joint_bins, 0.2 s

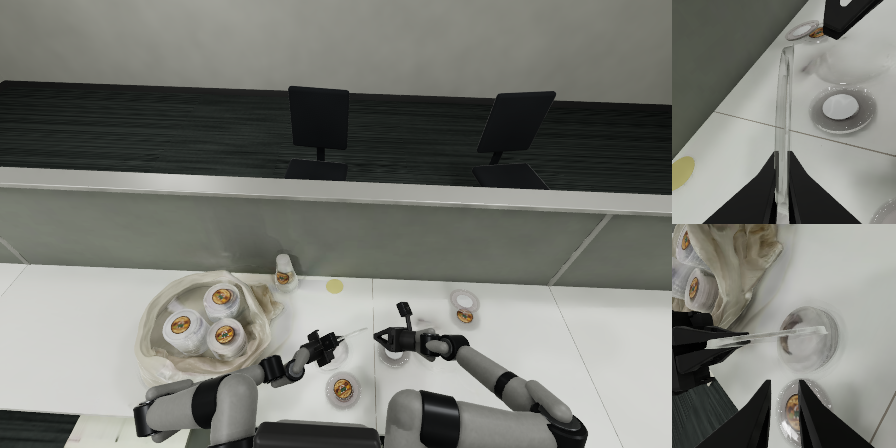R joints -43 85 -63 -122 96 22 -21, 370 -143 205, 32 78 -54, 39 -63 -67, 17. L joints -16 59 -59 -132 10 7 3, 369 -25 174, 55 -77 -31, -83 -46 -32, 5. Camera -101 -22 1197, 69 3 -72, 6 -100 2

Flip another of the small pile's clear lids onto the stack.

125 117 134 138 84 150 116 56 122 136 117 128 93 125 119 3
